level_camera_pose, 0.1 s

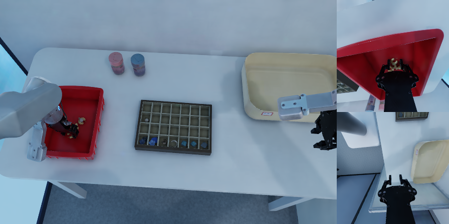R 353 593 231, 0 100 0, 7 0 100, 29. L -332 838 340, -1 100 0, -97 -1 25, 33. Camera 862, 0 89 45, 100 0 0
R588648308500600500507500600029 L417709335499600500403499525033

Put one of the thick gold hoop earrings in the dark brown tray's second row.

R588648308501600500507500600030 L417711335500600500403500525034
